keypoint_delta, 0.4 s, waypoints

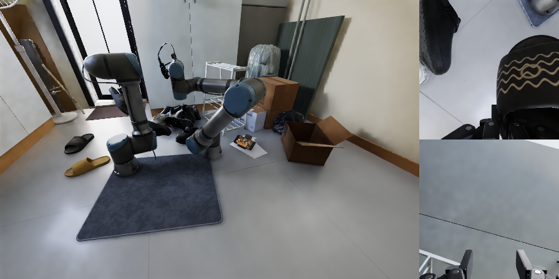R -216 138 1131, -18 3 98, -27 -96 -2, 53. L -653 398 1186, -8 92 -39, -43 -39 -81, 9. Camera 700, 0 54 84, 100 0 0

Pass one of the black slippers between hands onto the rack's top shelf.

R500500500499495500501504500 L611406496502521551478506544
